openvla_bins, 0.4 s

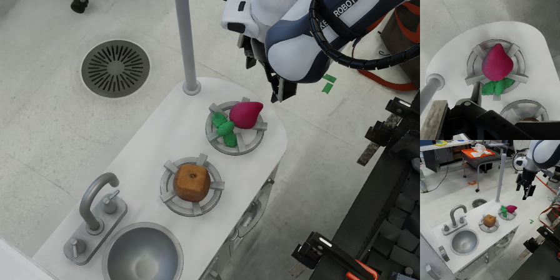R 104 -112 1027, -2 47 88, 51 77 -39, 88. Camera 1061, 0 -43 -90

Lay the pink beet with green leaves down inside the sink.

128 137 145 128 127 128 255
